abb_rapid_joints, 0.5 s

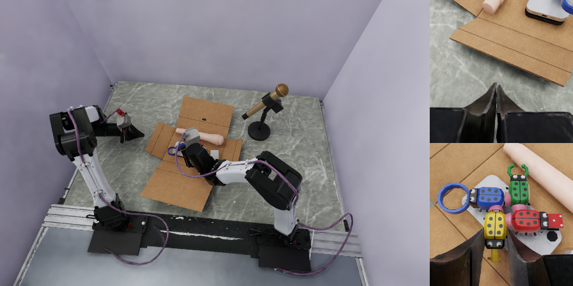R joints 59 109 54 25 21 12, 297 88 68, 73 52 -44, 58 -82 -1, 26. L joints 23 124 79 -68 70 114, 377 312 55, 29 -91 -31, -96 -29 -5, 0. Camera -173 -46 924, 53 2 -85, 8 -100 2
T_ROB_R: MoveAbsJ [59.1,108.9,54.4,25.1,20.9,11.8], vmax, fine, tool0;
T_ROB_R: g_MoveTo 25.8;
T_ROB_L: MoveAbsJ [22.8,124.1,79.2,-67.5,70.3,114.2], vmax, fine, tool0;
T_ROB_L: g_MoveTo 0.0;

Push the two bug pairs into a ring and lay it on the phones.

T_ROB_R: MoveAbsJ [59.1,109.1,53.1,24.8,22.5,12.0], vmax, fine, tool0;
T_ROB_R: g_MoveTo 0.0;
T_ROB_L: MoveAbsJ [22.4,125.9,77.1,-64.7,70.2,112.0], vmax, fine, tool0;
